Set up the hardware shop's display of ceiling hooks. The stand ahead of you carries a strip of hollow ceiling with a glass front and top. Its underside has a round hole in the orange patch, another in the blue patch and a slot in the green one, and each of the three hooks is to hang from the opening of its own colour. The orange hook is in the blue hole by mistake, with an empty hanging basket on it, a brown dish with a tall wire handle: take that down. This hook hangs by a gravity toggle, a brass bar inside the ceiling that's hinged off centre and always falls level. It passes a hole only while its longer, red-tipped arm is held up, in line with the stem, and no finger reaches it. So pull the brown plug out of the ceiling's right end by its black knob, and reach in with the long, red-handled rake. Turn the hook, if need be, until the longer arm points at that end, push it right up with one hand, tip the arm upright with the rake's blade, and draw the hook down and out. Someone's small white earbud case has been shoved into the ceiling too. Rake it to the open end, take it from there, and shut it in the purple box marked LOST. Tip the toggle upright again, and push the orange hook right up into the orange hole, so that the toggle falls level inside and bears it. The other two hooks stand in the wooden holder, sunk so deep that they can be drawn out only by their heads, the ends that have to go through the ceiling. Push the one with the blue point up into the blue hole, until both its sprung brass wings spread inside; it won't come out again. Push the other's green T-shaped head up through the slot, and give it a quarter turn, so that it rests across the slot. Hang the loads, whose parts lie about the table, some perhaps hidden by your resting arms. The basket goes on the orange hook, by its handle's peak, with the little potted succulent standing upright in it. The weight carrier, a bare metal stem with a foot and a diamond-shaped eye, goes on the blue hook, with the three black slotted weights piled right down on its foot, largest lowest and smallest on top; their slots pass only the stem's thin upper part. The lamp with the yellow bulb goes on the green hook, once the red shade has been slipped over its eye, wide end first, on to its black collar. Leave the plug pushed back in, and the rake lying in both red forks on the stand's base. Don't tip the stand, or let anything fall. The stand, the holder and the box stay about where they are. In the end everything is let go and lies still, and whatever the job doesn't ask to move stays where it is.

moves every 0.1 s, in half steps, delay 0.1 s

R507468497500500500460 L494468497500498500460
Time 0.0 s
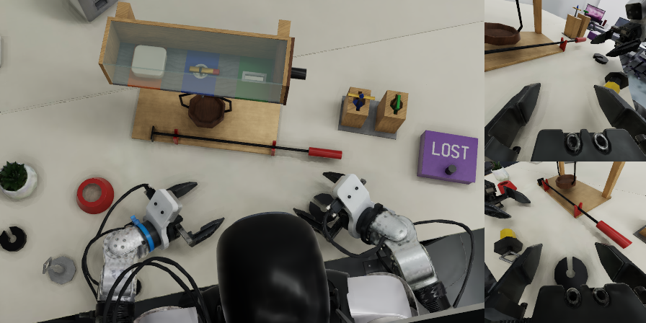C575 R531761307430551551563509577080e577735240 L487764304578534552560482422080e452743234

R511436492500500502460 L486436496502498500460
R512408502497500516469 L493424521508484501466
R508404513496500528488 L502430551512470502485
R504420527494498538500 L513458573514460502495
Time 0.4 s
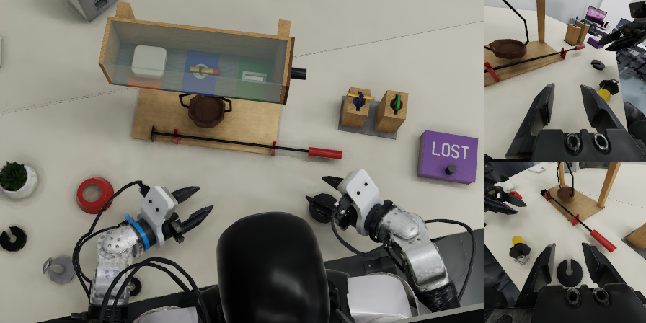C575 R533751307428548551562512577037e579733241 L486755306575534557564484425035e450742234

R499440532493498543500 L518480580515458505500
R502470525493500531500 L514500553510472504500
R500472526493502531500e502504525 L514504553509472508500
R499466532492500535500e499506530 L516502565513468508500
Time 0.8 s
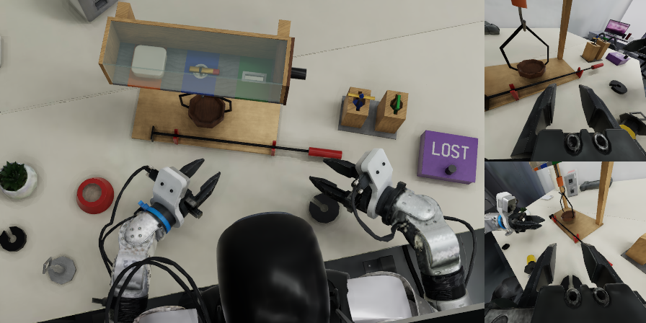C575 R533741312419532549557527577035e579735248 L488751317561529574579490439032e456746239

R498470528495500530500 L515500555509474506500
R498470528495500532500 L515504555509472508500
R497468530494498538500 L516502565513468508500
R498472526495498532500 L518500553511476506500
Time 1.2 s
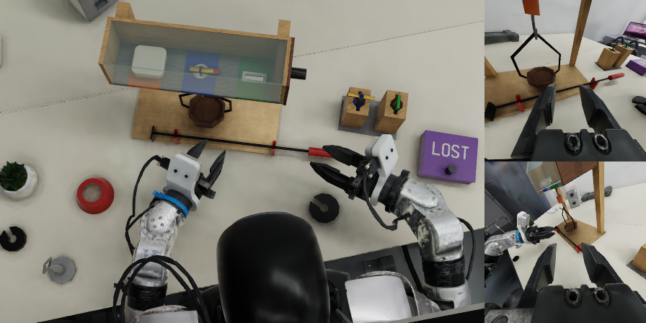C575 R532736318415518549552538577035e578737252 L490751327545526585589495454032e462749244

R500472528493500533500 L515502545511478506500
R497464532494498538500 L515498547511476506500
R495454542493498545500 L514494537510482504500
R495456542492498547500 L511496518505494505500
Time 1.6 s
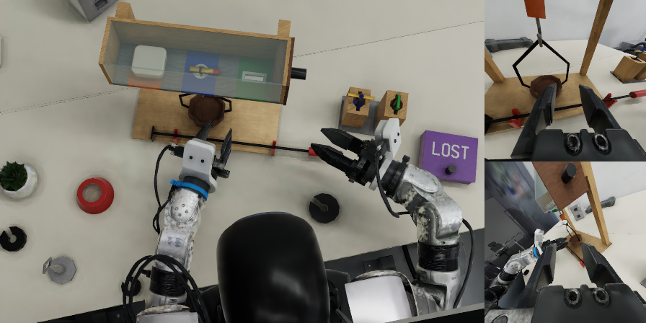C575 R532731324412501548542550575035e575739258 L492752336531522592595499468032e469751249

R495454542492498547500 L507496505
R498456540493498545500 L508492503
R500468526495498532500 L508490503
R498474522496498528500 L508490501
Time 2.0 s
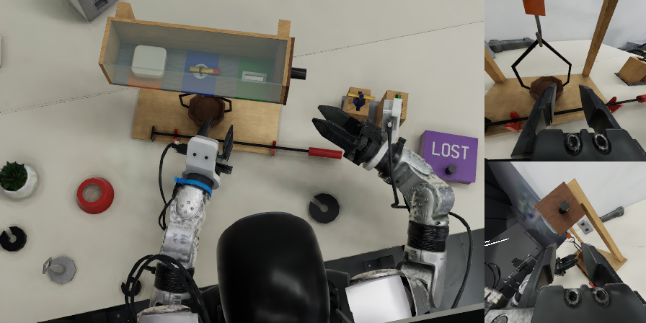C575 R531724331415480548527562573035e571742265 L492752337529522593596500470032e470751250

R499474520496498526500 L510490502
R497470522498498526500 L510490502
R499474518498498522500 L510490502
R498480512500498514500 L510490504
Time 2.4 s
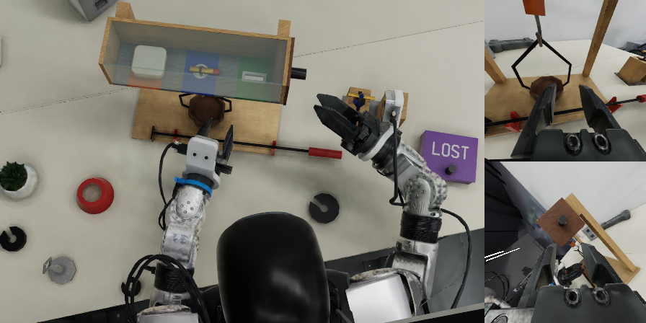C575 R531721335418470549518568572035e568742268 L492752337529522593596500470032e470751250

R498482510500498512500 L508490503
R498480510500498514500 L508490503
R498478512499498516500 L508490501
R498478512501498516500 L508490501
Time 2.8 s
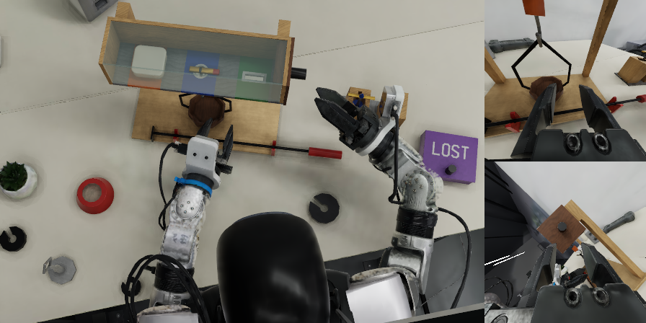C575 R531719337420465549513570571035e567743270 L492752337529522593596500470032e470751250

R498478512502498514500 L508490503
R499482508502498511500 L508490501
R498484502503498507500 L508490501
R498486500 L508490503
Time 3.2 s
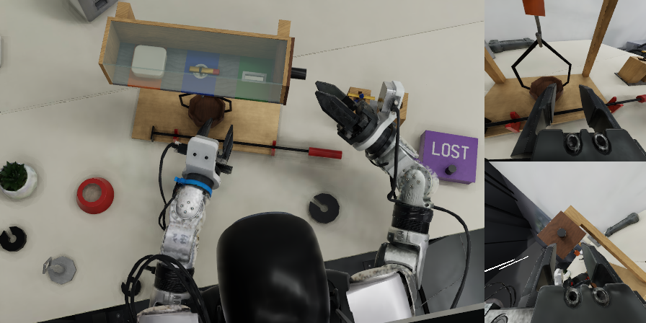C575 R531718339423461550509571570035e565743272 L492752337529522593596500470032e470751250

R498486498 L508490501
R498486498 L508490501
R498486498 L508490503
R498486498 L508490501
R498488498 L508490501
R498488498 L508490503
R498488498 L508490501
R498488498 L508490501
R498488500 L508490503
R498488498 L508490503
R498492498 L508490501
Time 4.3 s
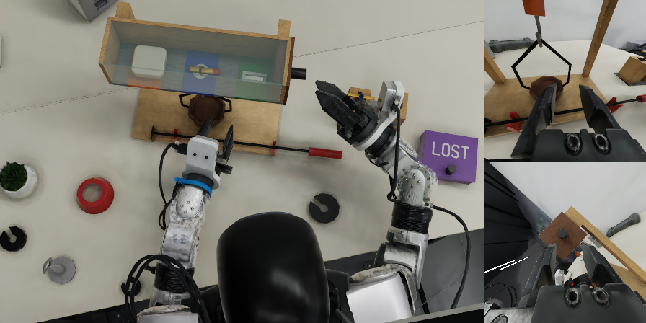C575 R531717339423460549508571570035e565743272 L492752337529522593596500470032e470751250

R498492500 L508490501
R498494500 L508490503
R498494500 L508490503
R498494500 L508490501
R498494498 L508490501
R498494498 L508490503
R498494498 L508490501
R498496500 L508490501
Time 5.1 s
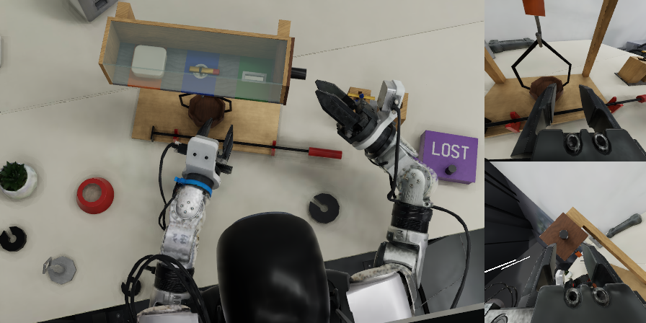C575 R531717338423459549507570571035e565743272 L492752337529522593595500470032e470751250

L508490501
L508490503
L508490501
L508492501
L508492501
L508492501
L506492503
L506492503
L506492503
L506492501
L506492501
L506492503
L506494503
L506494501
L504496501
L504496501
L504494501
L506494501
L506496501
L506496501
L504496501
L504496501
L504496501
L506496501
L506496501
L504496501
L504496501
L504496501
L504496501
L504496501
L504496503
L502496502
hold
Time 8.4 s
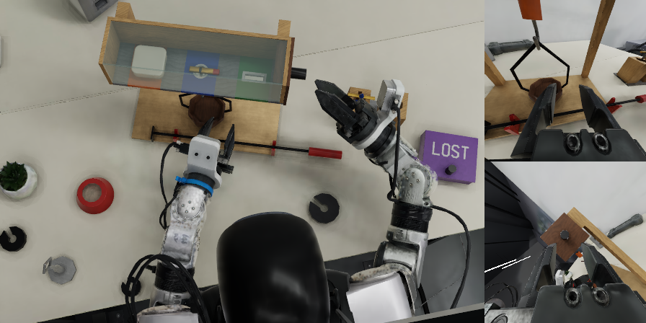C575 R530716338423459549507570571035e565743273 L493752337529521593595501470032e470751251

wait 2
R489494506 L508500515500506500500
R478486513 L514504529500514500500
R480488509 L510508524500512500500
R483490507 L507512519498512498500
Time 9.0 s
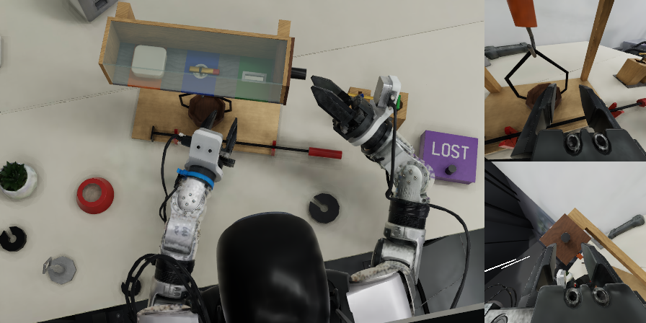C575 R528715340423459548507570571035e564743274 L495751340533520592594503466032e470751254

R482492509 L509508520498512498500
R480488509 L508506524498514498500
R485494508 L505506517498510498500
R487496506 L504506513498508498500
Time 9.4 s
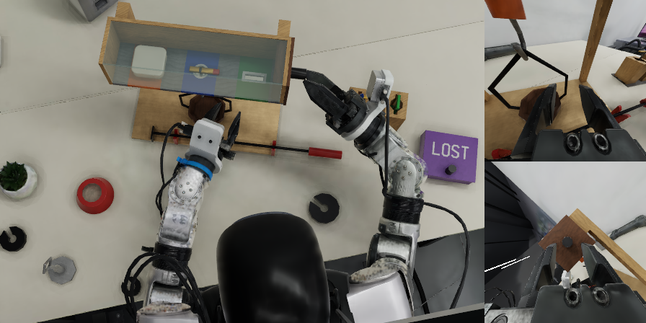C575 R525713341423459548507570571035e562743276 L496752344540521589591503459032e469749258

R487494506 L504502513500508498500
R487494508 L504502515500508498500
R485494508 L503502517500508498500
R487494506 L504502515498506498500
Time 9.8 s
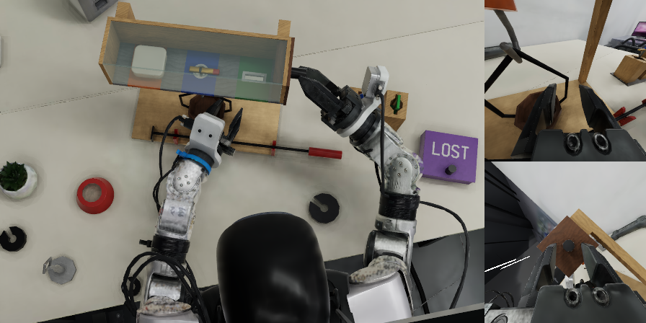C575 R523712342423459548507570571035e561742277 L497753346544521587589503454032e468748261

R491498505 L500502510
R495500503 L499500504
hold
L498496502
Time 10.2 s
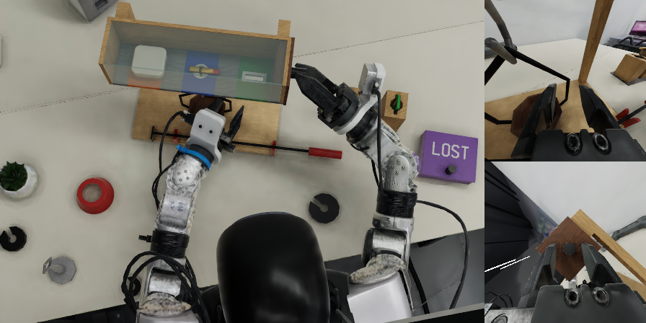C575 R522711343423459548508570571035e560742278 L498754348546521586588503453032e468748263

L498496502
L498496502
L498496502
L498496502
L500496502
